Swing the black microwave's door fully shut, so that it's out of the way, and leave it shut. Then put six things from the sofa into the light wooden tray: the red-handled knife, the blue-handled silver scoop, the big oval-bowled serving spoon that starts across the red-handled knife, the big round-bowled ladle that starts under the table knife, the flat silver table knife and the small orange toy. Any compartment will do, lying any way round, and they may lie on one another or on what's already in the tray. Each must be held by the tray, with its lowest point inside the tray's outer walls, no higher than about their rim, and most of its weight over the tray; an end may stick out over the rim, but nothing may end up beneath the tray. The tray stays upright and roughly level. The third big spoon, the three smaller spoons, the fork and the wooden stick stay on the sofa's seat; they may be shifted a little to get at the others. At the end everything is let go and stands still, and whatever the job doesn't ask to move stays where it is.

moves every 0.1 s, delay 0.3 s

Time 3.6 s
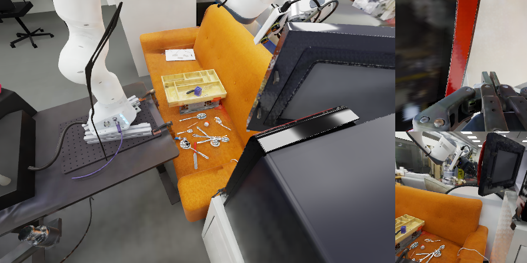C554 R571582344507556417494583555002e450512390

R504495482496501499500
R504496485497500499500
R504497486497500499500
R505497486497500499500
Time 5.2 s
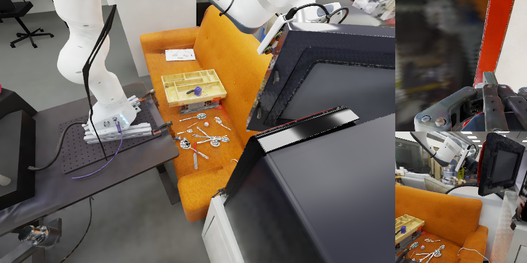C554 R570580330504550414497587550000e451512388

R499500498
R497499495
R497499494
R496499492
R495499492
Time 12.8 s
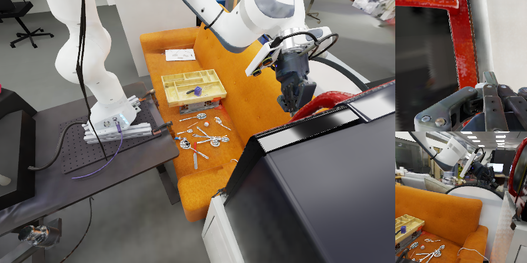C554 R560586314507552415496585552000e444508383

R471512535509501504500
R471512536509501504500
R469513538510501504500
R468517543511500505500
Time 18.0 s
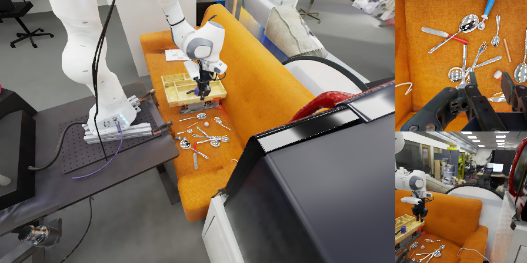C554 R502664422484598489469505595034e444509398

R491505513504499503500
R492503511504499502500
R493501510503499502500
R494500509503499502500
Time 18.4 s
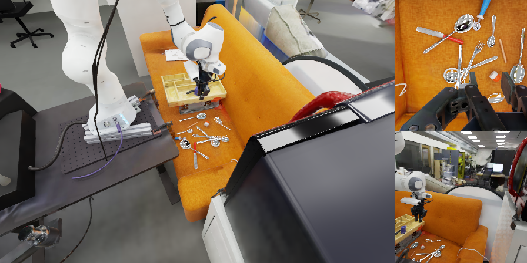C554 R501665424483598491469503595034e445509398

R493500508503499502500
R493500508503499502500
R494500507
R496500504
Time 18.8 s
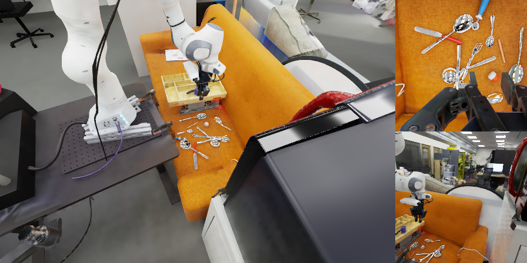C554 R501666425483598492469503595034e446510398

R498500502
hold
hold
hold
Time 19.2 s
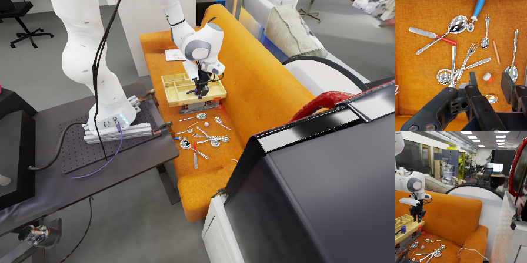C554 R500666427482598494468500595034e446510399

R501507498
R502515497500501499500
R504529494501501498500
R505541491501501497500
R506546489500501497500
R507550488499500497500
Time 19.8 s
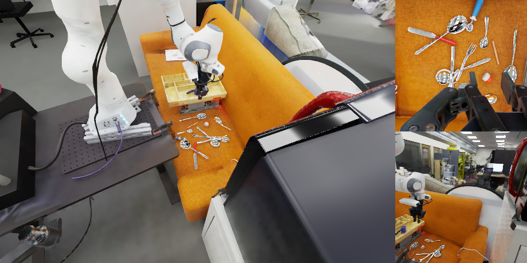C554 R500667427482598494468500595034e446510399

R509551488499499496500
R511551490499499496500
R511538493499499497500
R513539494498499497500
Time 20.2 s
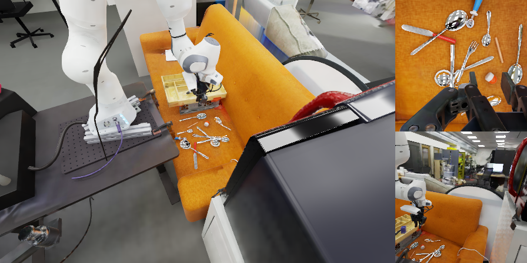C554 R500680425485599498470498595034e455516400

R514541494499499496500
R515546492499499495500
R512538494499499496500
R511541493499499497500
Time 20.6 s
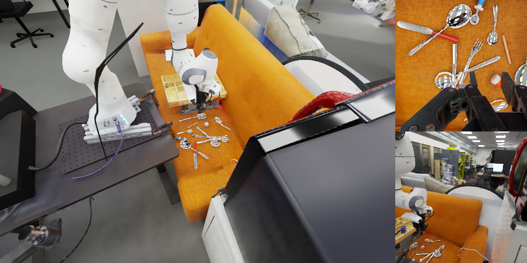C554 R500692423487599499471498596034e464525402

R512544494499499496500
R513548493499499496500
R511539494499499496500
R510542495499499497500
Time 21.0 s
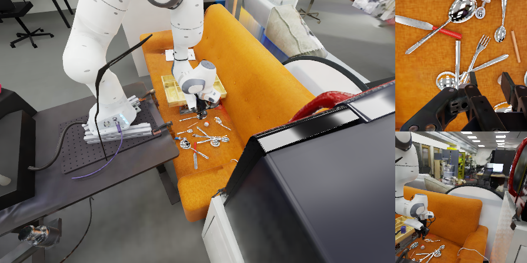C554 R502703420491600499471498596034e471534404

R511544494499499496500
R512548493500498496500
R510539495499498496500
R510542495500498497500
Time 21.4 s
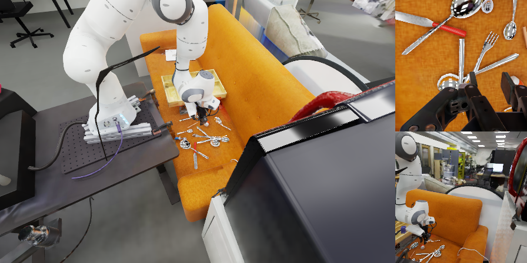C554 R503713419493600500472498596034e476543406

R511544494500498496500
R512547493500498496500
R510539494500498497500
R509538494500498498500
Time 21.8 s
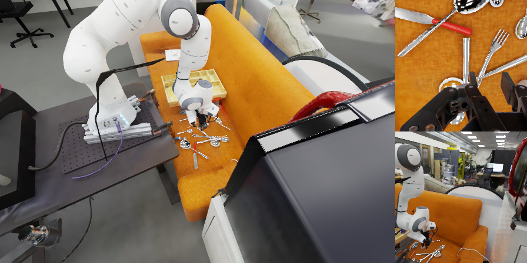C554 R505725416497600500473499596034e481556407

R510534495
R511531495
R510528495
R509525496
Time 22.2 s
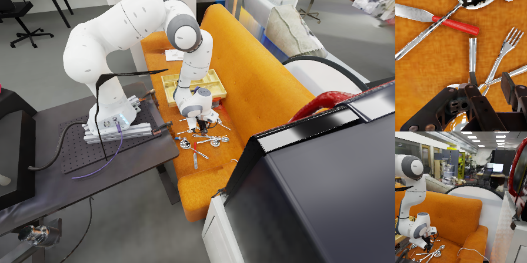C554 R506736414499600500473500596034e484567407

R507521496
R507517496
R506515497
R506514497
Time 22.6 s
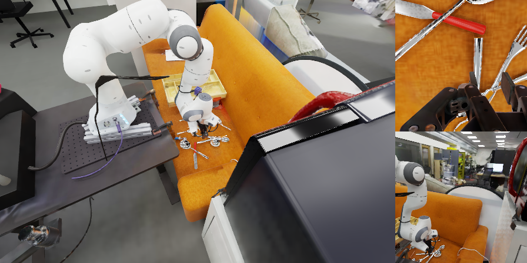C554 R508743413499600499473501596034e484574407

R506513497
R505514497
R505511497
R504509498
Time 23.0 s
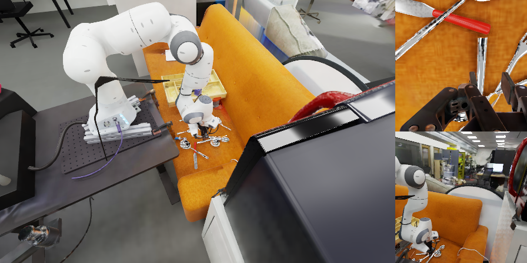C554 R508747412499600499473501596034e485578407

R503506499
R503505499
R503504500
R503504500
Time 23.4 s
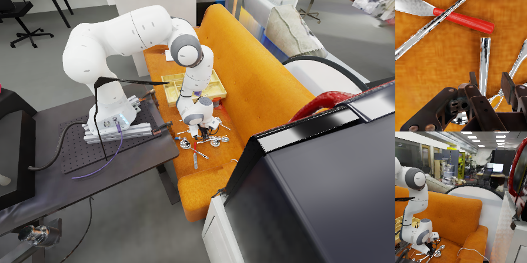C554 R509749412499600499473501596034e485580406

R502504499
R501503499
hold
hold
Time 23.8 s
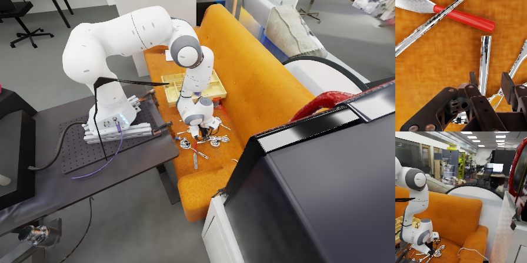C554 R509749412500600500471500596034e485580406

hold
hold
hold
hold
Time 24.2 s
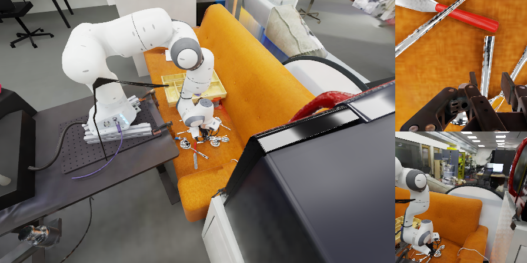C554 R510750411500600500471500596034e485581404

hold
hold
hold
hold
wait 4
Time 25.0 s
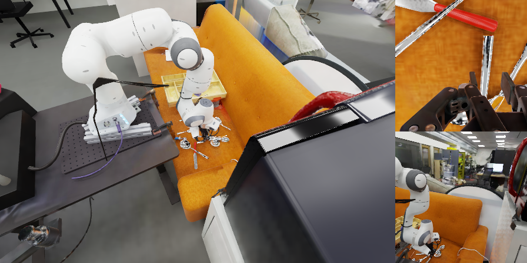C554 R510750411500600500471500596034e485581404

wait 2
R500507499500500499500
R501514500
R501517501
R502520501
R502521501
R502520500
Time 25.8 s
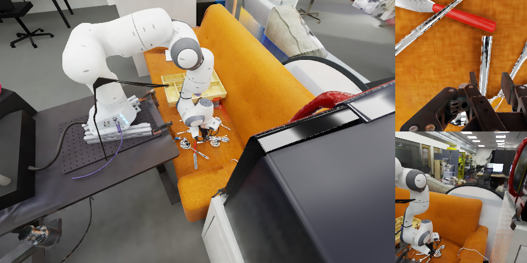C554 R509751412500600500471500596034e485582405

R503518500
R503516500
R502515500
R502513500500500499493
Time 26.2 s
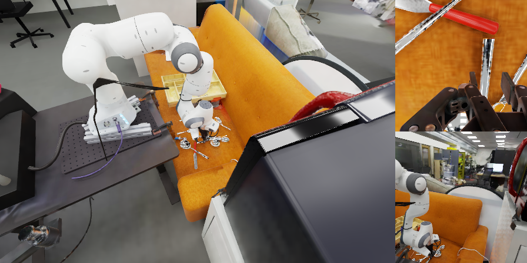C554 R509755412500600500471500596034e485586405

R501512500500500499493
R501510500500500499489
R501509500
R501508500
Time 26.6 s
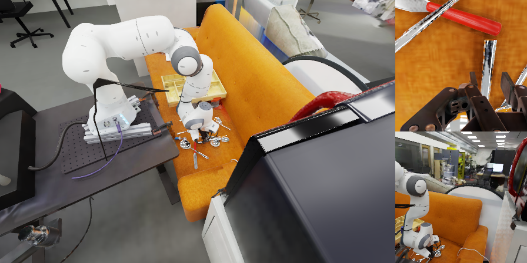C554 R509757412500600500471500596030e485589405

R502507500
R502506500
R502506500
R501506499
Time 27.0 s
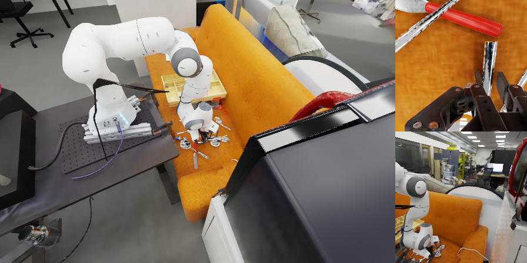C554 R509758412500600500471500596023e485590405

R501505499
R501504499
R501502499
hold
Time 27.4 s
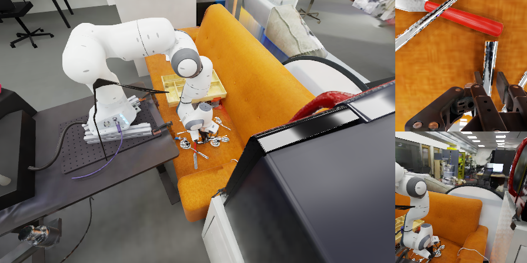C554 R509759412500600500471500596023e484590405

hold
hold
R501499499500501500477
R500499500500501500477
